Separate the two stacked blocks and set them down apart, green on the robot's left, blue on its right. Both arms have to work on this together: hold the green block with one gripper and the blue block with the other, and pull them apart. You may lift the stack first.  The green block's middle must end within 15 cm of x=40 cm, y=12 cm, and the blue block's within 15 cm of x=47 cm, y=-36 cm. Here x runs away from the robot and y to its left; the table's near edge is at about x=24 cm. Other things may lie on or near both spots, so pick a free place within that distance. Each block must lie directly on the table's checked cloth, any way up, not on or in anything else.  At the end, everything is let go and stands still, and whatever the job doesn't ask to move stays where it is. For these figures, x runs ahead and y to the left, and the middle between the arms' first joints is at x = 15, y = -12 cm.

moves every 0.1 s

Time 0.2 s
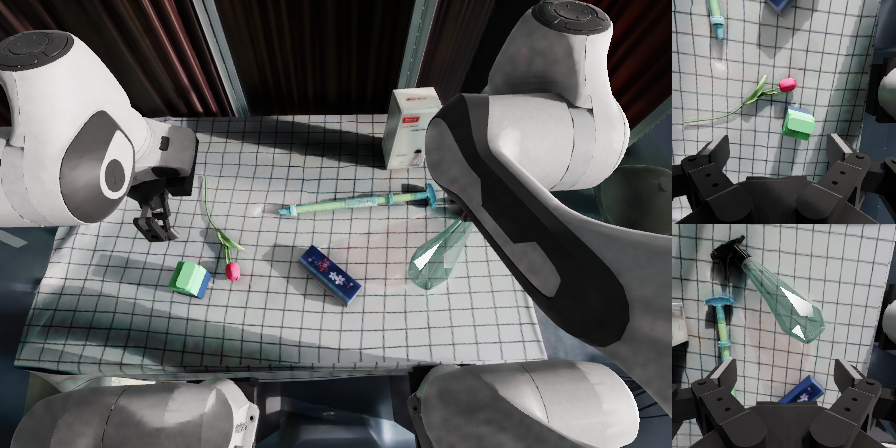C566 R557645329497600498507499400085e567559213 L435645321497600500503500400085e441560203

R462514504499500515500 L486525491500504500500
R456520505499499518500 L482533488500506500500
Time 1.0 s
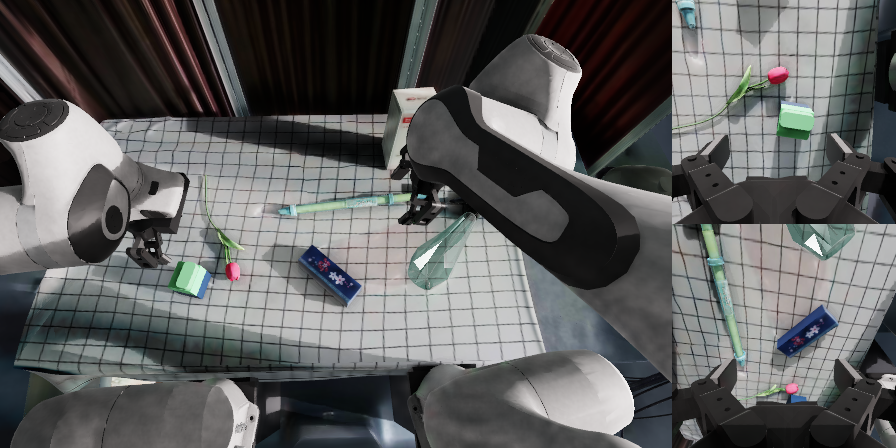C566 R530652331461592496508499400085e573556222 L426662316500600501494501400085e440560203

R455525506499499519500 L479540486499508501500
R457525506499499518500 L480540487499508501500
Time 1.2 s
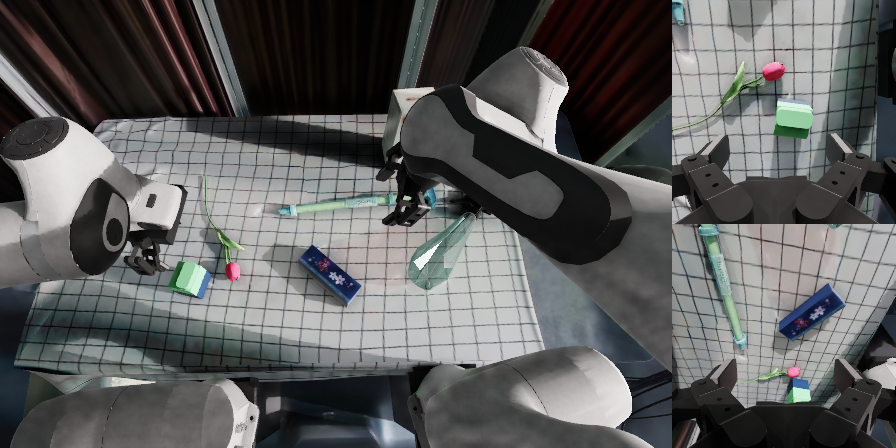C566 R523655332452588496508500400085e574555226 L424667314500600501490501400085e440560203

R457526506499499518500 L481542488499507501500
R458525506498499517500 L483542489498507501500
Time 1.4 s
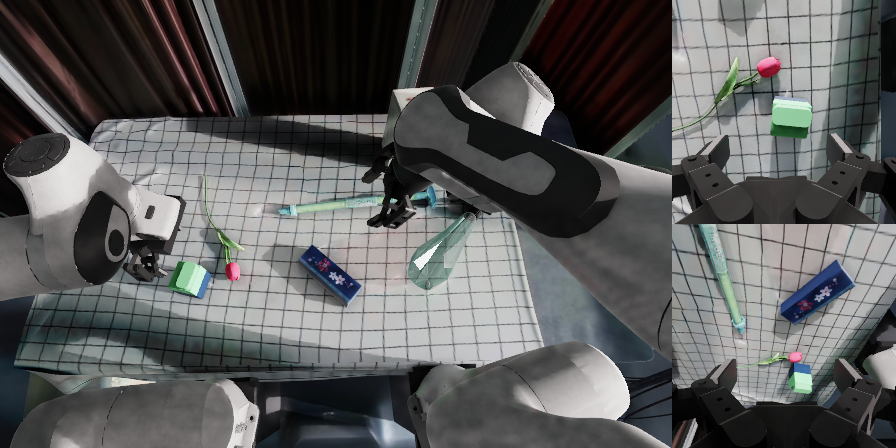C566 R516657333443582495508500400085e574554230 L422672313501600502487502401085e439559205

R461524506499499516500 L484541490498507501500
R472521505499499511500 L487532491498506501500
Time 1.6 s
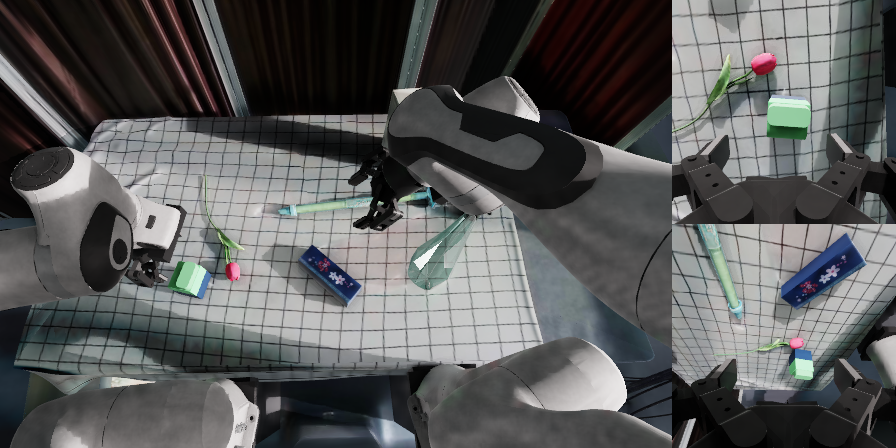C566 R510659333437577494508499400085e574553235 L420677312501600502485502401085e439558208

R477519506500499509500 L489529493498505501500
R479515506500499508500 L491525494498505502500
